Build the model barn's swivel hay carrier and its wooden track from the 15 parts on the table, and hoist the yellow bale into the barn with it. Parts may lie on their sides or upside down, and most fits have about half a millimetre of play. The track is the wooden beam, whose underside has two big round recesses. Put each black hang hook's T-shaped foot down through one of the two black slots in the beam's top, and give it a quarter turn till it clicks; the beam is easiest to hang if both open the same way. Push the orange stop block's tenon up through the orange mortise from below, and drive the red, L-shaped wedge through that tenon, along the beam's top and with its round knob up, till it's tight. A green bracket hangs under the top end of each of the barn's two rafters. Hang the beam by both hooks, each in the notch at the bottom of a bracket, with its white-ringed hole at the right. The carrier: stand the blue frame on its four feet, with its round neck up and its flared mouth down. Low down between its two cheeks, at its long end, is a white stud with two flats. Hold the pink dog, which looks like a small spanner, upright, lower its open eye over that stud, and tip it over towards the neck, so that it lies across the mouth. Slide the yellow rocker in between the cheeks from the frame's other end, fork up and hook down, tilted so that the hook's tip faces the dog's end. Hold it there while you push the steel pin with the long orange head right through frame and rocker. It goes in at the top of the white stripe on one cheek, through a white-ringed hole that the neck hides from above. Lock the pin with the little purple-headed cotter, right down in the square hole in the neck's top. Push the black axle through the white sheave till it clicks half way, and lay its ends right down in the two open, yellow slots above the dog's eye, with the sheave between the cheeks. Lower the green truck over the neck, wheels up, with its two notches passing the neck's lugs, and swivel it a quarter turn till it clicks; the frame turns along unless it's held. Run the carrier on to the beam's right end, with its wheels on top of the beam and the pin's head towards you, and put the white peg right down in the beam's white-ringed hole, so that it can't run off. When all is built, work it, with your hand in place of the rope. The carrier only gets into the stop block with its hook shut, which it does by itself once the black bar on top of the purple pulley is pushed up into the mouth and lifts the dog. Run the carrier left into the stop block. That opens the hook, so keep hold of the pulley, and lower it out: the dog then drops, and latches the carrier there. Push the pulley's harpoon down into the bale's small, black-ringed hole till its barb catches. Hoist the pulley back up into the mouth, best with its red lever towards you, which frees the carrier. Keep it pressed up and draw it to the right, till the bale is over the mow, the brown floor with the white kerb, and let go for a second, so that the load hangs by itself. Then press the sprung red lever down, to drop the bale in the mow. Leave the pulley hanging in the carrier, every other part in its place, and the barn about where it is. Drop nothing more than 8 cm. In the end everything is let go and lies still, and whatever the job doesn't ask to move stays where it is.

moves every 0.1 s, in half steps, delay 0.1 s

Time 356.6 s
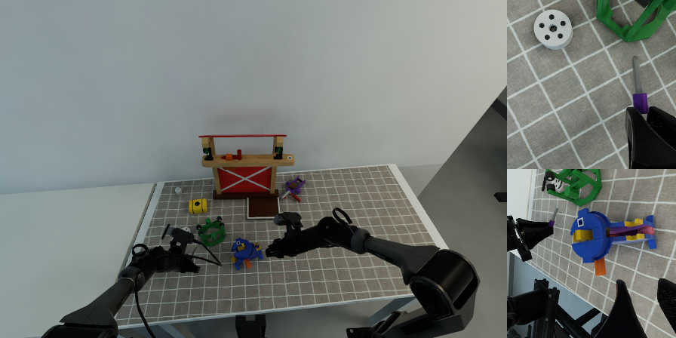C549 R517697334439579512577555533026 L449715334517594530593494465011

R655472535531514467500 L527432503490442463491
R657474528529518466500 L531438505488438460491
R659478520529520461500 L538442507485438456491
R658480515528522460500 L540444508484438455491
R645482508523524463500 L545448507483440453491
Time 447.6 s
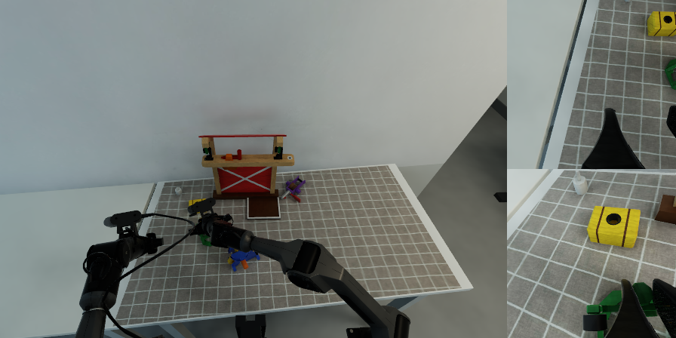C549 R458711371468570564591503542018 L422682334491587548598499521051

hold
hold
hold
R500472500
R500444500
R494420489500494503490
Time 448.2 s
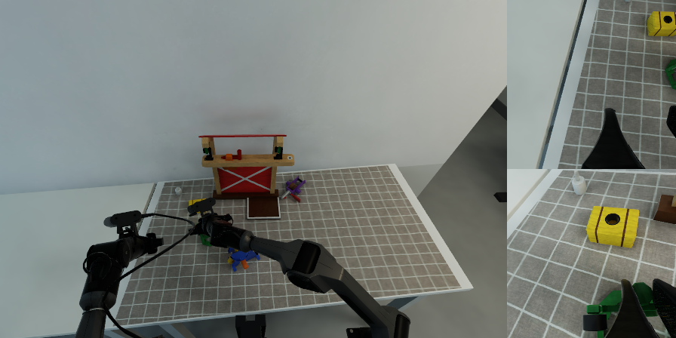C549 R458710371469571564591503541018 L422682334491587548598499521051

R487402480498490504490
R470390445495472506490
R457386415489456506490
R458394389488440504490
R464400377488430501490
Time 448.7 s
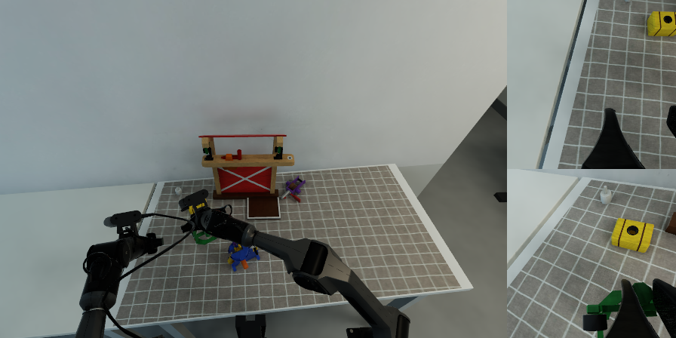C549 R453693363459573554583506555018 L422682334491587548598499521051

R486410383492426499490
R505420392495426496490
R525428402498424497490
R541434410500424497490
R558444420503422498490
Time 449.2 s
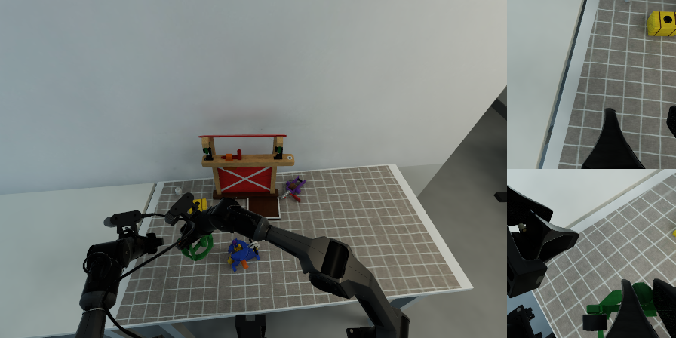C549 R451676340440577522545510589018 L422682334491587548598499521051

R571450428504424499490
R585458433505422504490
R594466438506422505490
R603478451504424509490 L537516493492506489500
R608490460504426512490 L574534485486512478500
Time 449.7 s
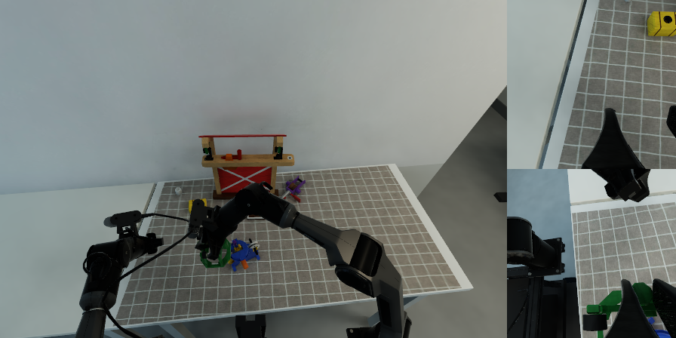C549 R466668326437577489493508599018 L422682334491587548598498521051

R592520500505440516490 L617542483485520466500
R571546535507452520490 L645544485486526458500
R535564561505472516490 L662540480488528454500
R511572569501484512490 L668534478489526451500
R498576548495494504490 L668526475492524452500
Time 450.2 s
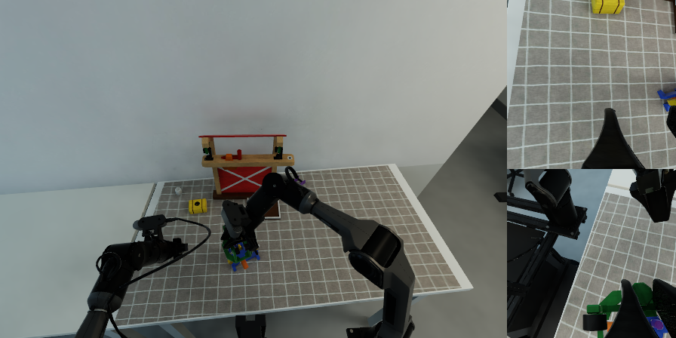C549 R480673330437572470458501591018 L447687331519589542597477505051

R495572526 L667518474493522450500
R493544510 L664510466492518449494
R496522505 L661504458492514449494
R498508504 L656500449489508448494
R500504503 L652496443486504448500
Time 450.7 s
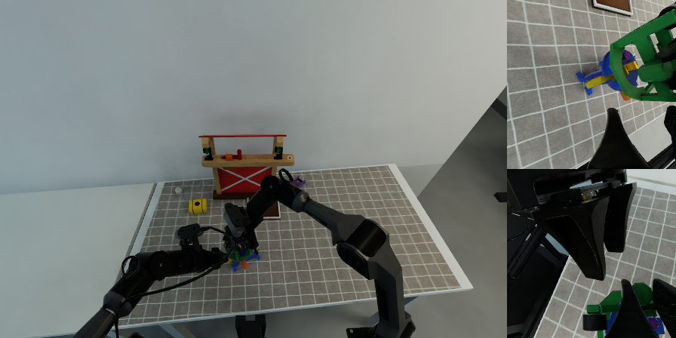C549 R480683335438571467455501589018 L482687324554577534583445491045

R500504500 L636496439482496449500
R500504500 L625498437479490451500
R500504500 L600510441475482459495
R501504502 L580520446472476466495
R500504503 L548536457474466475494
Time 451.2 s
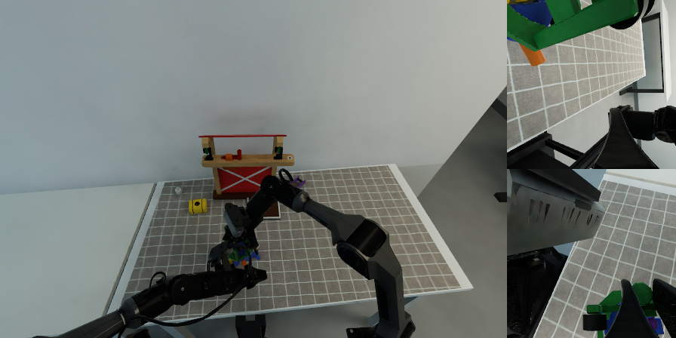C549 R480684335437571467455501589018 L509683310578557527559419499040

L525548467475458483500
L492564486482450493495
L467574502490444503500
L437576529503440510500
L417572546513438518500
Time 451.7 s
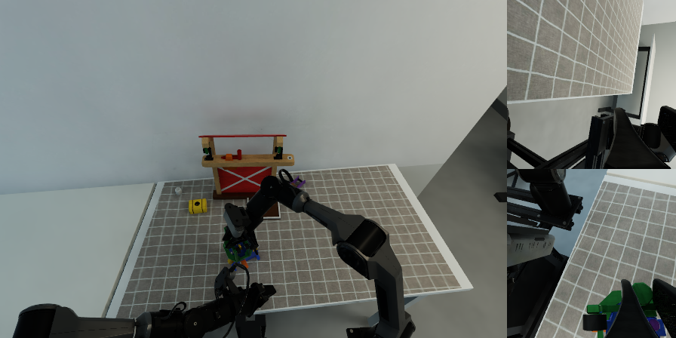C549 R480684334437570467455502589018 L513691304575552542546414524033

R500504500 L409560562523444521500
L408548570529452523500
L417538566528464524500
L430532559525474524500
L453524537516486518500
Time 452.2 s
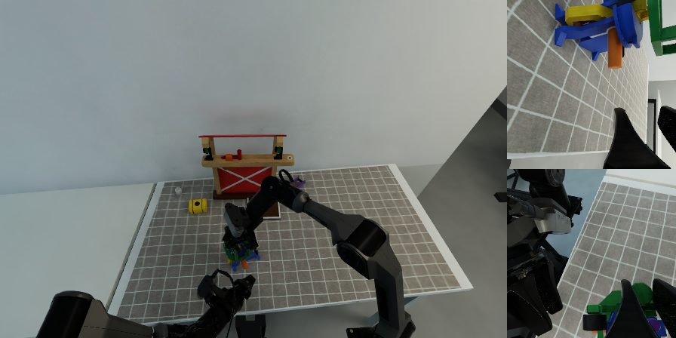C549 R480684335437570467456502590018 L498700315551551570546416528033

L469516523509492513500
L481512511506496508500
L483510507506498508500
L483510507504498509500
L483510507504498509500
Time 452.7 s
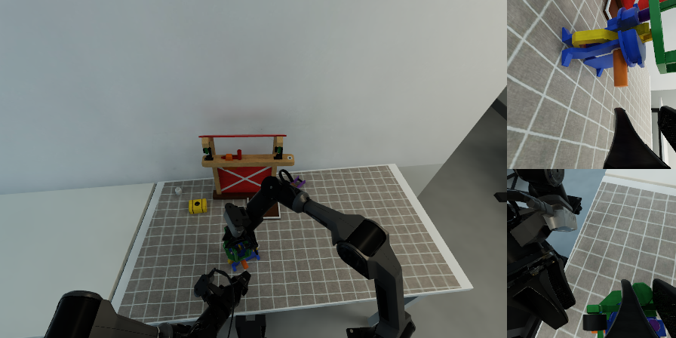C549 R480684335437570467456502590018 L496701318546549574547416526033

L483512507504500509500
L485512506504500509500
L485512506504500509500
L485512506503498508500
L485512506503498508500
L485512506503498508500
